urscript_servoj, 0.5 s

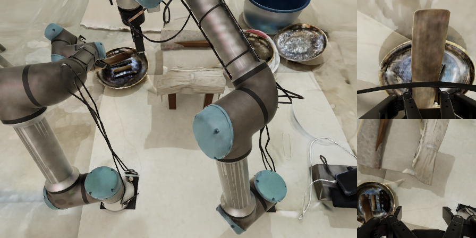R joints 126 -65 39 -65 -91 -69, 436 179 447, 0 -1 -100, -96 -27 0, 82. L joints 102 -63 92 -131 -118 67, 664 447 138, 27 -43 -86, 85 53 0, 45. Camera -175 19 986, 50 2 -87, 2 -100 -1
servoj([2.2037, -1.1283, 0.6881, -1.1308, -1.5800, -1.2108]) # right
rq_move(15) # right
servoj([1.7717, -1.0949, 1.6129, -2.2892, -2.0673, 1.1707]) # left
rq_move(125) # left

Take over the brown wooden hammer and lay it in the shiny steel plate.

rq_move(14) # right
servoj([1.7749, -1.0855, 1.6107, -2.2974, -2.0658, 1.1683]) # left
rq_move(242) # left
